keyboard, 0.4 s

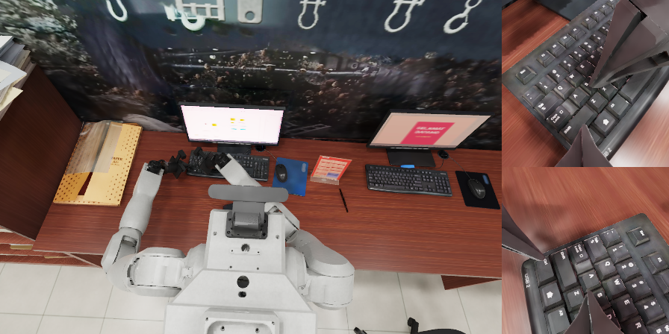R -246 1289 764, -67 67 32, 46 3 89, 0. L -305 1276 743, 63 64 45, 58 0 -81, 0. Camera 1331, 2 86 50, 100 -2 0

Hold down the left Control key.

R> a1 s1
